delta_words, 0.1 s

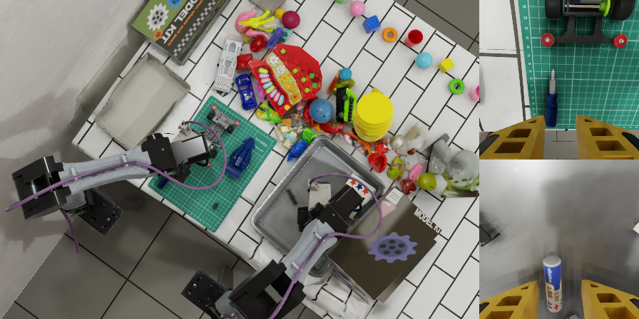R 210 1399 -23, 1 100 2, 100 -1 -3, 30. L -146 1338 113, 2 100 1, 84 -1 -54, 20. Camera 1422, 1 100 10, 100 -1 0

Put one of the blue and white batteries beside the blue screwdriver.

R left 4 down 7 near 4 tipnear 1 tipleft 1 open 1 L left 47 up 8 away 25 cw 3 tipleft 1 close 1
